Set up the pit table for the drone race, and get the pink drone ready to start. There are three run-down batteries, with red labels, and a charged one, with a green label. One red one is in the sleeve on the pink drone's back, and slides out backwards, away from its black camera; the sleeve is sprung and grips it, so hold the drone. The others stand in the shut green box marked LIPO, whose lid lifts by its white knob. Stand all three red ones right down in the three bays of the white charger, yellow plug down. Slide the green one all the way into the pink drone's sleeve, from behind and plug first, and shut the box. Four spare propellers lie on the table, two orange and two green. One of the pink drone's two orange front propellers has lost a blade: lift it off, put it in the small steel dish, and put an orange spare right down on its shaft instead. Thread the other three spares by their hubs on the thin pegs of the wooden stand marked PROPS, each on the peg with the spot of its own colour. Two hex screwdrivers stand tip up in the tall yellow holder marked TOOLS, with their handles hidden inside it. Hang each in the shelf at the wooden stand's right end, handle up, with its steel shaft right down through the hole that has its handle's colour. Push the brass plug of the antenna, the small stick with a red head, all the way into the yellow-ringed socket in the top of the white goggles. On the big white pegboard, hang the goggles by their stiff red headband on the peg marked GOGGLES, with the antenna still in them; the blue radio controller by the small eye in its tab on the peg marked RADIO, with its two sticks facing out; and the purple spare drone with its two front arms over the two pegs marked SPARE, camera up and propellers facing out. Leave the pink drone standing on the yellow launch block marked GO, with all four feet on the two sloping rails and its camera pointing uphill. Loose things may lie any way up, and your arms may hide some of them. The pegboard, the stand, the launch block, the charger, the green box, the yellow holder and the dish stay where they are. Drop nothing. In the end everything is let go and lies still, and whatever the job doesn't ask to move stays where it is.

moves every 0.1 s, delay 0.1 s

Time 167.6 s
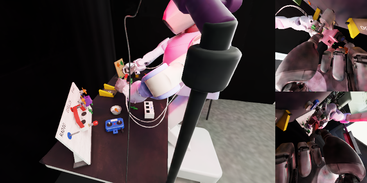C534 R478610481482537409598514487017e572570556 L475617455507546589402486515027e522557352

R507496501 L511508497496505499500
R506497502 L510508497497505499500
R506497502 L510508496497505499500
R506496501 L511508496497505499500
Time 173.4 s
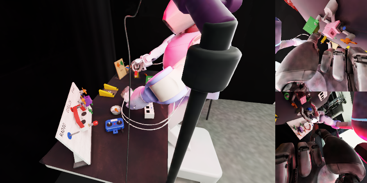C534 R497603477490547412597524501017e583564562 L492633443535565567413497549045e526558347

R504503490505494504500 L495494490497502504500
R504504490505494504500 L496495489497503505506
R504504489506493504500 L496496488496503505506
R504503488506493504500 L495496487496504506500
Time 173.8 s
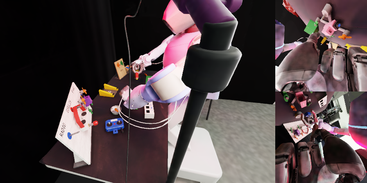C534 R499605472495554416595529513017e581565561 L491631439533571562415493553050e527555344

R504503489506494503500 L495497488496503506500e505497493
R504503490506494503500 L496498488496503505507e506497493
R504503489506494504500 L496498487496503505507
R504504488506493504500 L495497487495504506500
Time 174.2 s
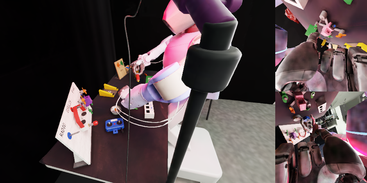C534 R500606467499562421591534525017e577565560 L488630433529578555420489558056e529552341

R504504489505494504500 L496497488496504506500
R504503490505494504500 L496497489496503506507
R504503489506493504500 L495498488496503506507
R504504489506493504500 L495498487495503506500
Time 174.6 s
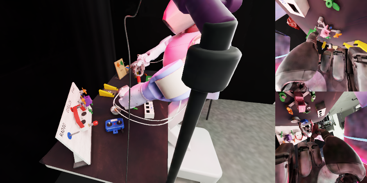C534 R502607463502567426586536535017e574566559 L487629428525583549423486563062e530549340

R504504490505494504500 L496498487496504506500
R504503490506494504500 L495497488496504506507
R504503489506494504500 L495498487495503506507
R504504488506494504500 L495498487495503506500
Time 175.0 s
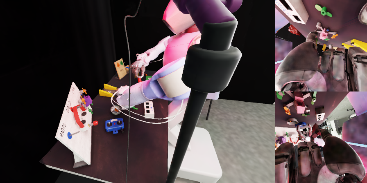C534 R503609459504573432580538546017e571566558 L485628423520589542429484568068e531547338

R504504489506494503500 L496498488496503506500
R504503490506494504500 L496499488496504506505
R504503490506493504500 L496499487496504506505
R504504489506493504500 L495499487496504506500
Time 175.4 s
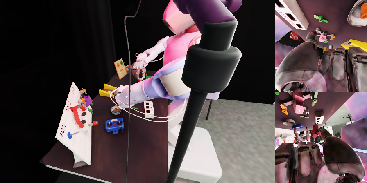C534 R505610454505580440572539558017e566567555 L483628417513593534435482574072e533545336

R503504490505494504500 L496499488496503505500
R504503490505494504500 L496500488496503505505
R504504489506494504500 L495500487496504506505
R504504488506494504500e485494494 L495500487496504506500
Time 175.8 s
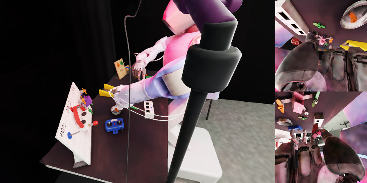C534 R506612450505584446565538566017e562566553 L481628412507596528440482578076e534543335

R504503490506494503500e486492494 L496500488496503505500
R503502490506494504500 L496501488496503505505
R504504489506493504500 L495501488496504505505e499493500
R504504489506493504500 L495501487495504505500e498492501
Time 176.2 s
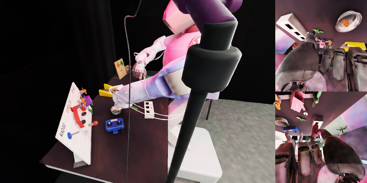C534 R508613445504589455555535576017e556565550 L479628406500598521446483582080e535541334

R504504490506494504500 L496501489496504505500
R504503490506494504500 L496502489496503505500
R504503489506494504500 L495503487496503505500
R504504489506494504500 L495502487496504504500
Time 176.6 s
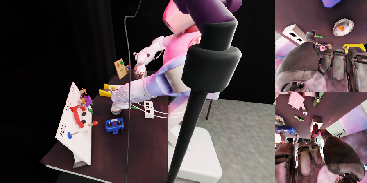C534 R510615440502593463546532583017e551563546 L477629400494599515452484586081e535540334

R504504490506494504500e485490491 L496502488496504504500
R504504490506494504500e484488490 L496503489496503505506
R503503489506494504500 L496504488496503504506
R503504490506494504500 L495503488496504504500e497493503
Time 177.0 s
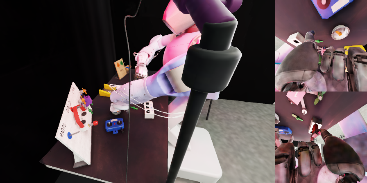C534 R511616436500596471538527589017e546561543 L475630396489599510457487589085e535539333

R503503491506494504500 L496503488496504504500e496491503
R504503490506494504500 L495502489496503505500
R504504489506493504500e484485486 L495503488496503505500
R504504490506493504500e483482485 L495504488496503504500
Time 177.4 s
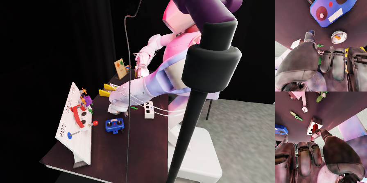C534 R513618431496598480526521594017e540558537 L473632390482598503463490592086e535537334

R503503490505494504500 L495504489496503504500
R502502494504497503500 L497502493498502503500e495492504
R502502495504497503500 L498501494498502502505e494490505
R502503493504496503500e489486487 L496501493497503503505
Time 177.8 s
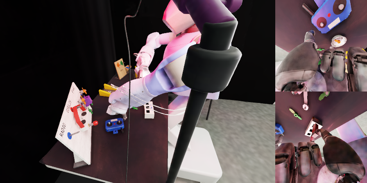C534 R514618428492598484520517596017e536554532 L472633387479598500467492594088e534535334

R502503493504496503500e489483486 L496502492498502503500
R501501494504496503500 L497502493498502503500
R502502494504496502500 L498502493498502503500e495492505
R502502495503497502500 L498502494498502502500e493490507
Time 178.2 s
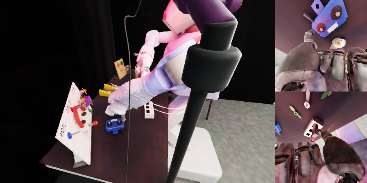C534 R515619425489599489513512598017e533549527 L471634383474597497470495595090e533534335

R501502496502498502500 L497500496
R501502497503498502500e494487490 L498501496499501502500
R501502497503498501500e494484489 L498501496498501502500
R500500496502498501500 L498501497e494492507
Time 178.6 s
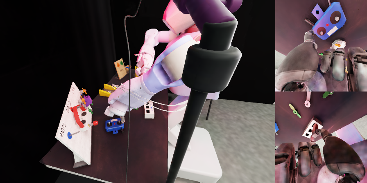C534 R516620424487599492510509599017e531547524 L470635381472596496472496596090e532531337

R500501497502498502500 L499501497499501501500e492490509
R501501498502498502500 L498500497499502502500
R501501498 L499501497
R501501498502498501500 L498501497499501501500
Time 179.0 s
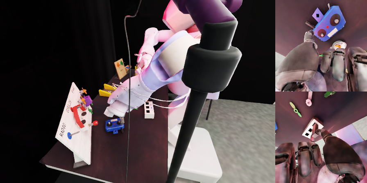C534 R516620422485599494507507600017e529544520 L470635380470595495474497597090e530529339

R500502498502498501500e496490490 L499501497498501502500e495494506
R500502497502498501500e496489490 L499501497e494493507
R500501497502498502500 L498500497499501501500
R501501497 L498501497
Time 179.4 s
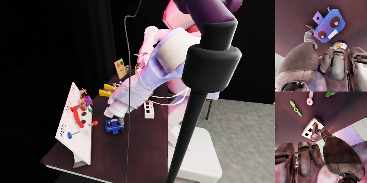C534 R516621421484599496504505600017e528542518 L469636378469595493475499597090e529528340

R501501498502499501500 L498501497499501501500
R501501498502499501500 L499501497499501502500
Le496495505
Le496495506
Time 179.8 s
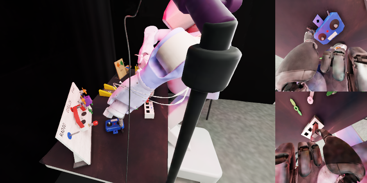C534 R517621420483599497503504600017e528542516 L469636377467594492476499597090e529528341

hold
hold
hold
hold
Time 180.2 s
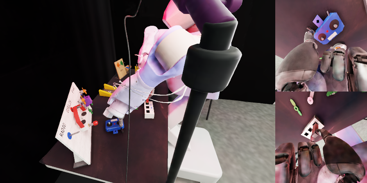C534 R517621420483598497503503600017e528542516 L469636377467594492476499597090e528527342

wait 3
R499500499
R498501498500499498500
R499502498
R501502498
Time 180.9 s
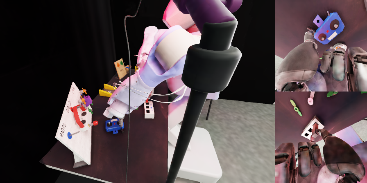C534 R516622420484599498502502600017e528542515 L469636377467594492476499597090e528527342

R501502499
R500503499
R500504499
R500503499
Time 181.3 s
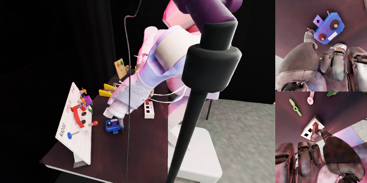C534 R516623420485599498502502600017e528543515 L469636377467594492476499597090e528527342

R500503499
R500504499
R500504499e499497497
R500503499e499496497
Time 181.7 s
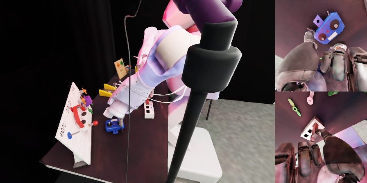C534 R516625420484599497502503600017e527543514 L469636377467594492476499597090e528527342

R500502499
R500503500
R500504500
R500504500
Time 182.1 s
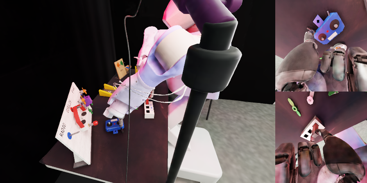C534 R516626420485599498502503600017e527543514 L469636377467594492476499597090e528527342

R500504500
R500503499
R500503499
R500503500
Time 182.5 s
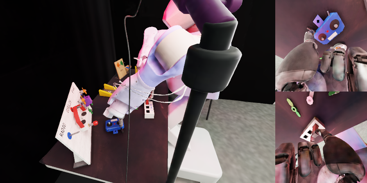C534 R516627420485599498502503600017e527544513 L469636377467594492476499597090e528527342

R500504500
R500504499
R500503499
R500503499
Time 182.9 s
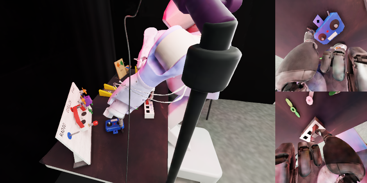C534 R516629420485599498502503600017e527545513 L469636377467594492476499597090e528527342

R500503499
R500503499
R500504499
R500503499
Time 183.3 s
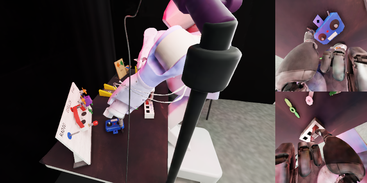C534 R516630420485599498502502600017e527545513 L469636377467594492476499597090e528527342

R500501499
R500500499
R500499499
R500499500
hold
R500500500499500500514
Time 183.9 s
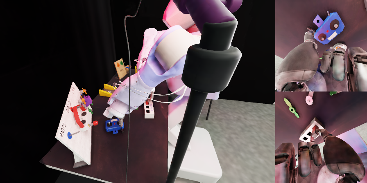C534 R516630420485599498502503600017e527546513 L469636377467594492476499597090e528527342

R500500500499500500508
R500500500500500500514
R500500500500500500512
R500500500500500500506
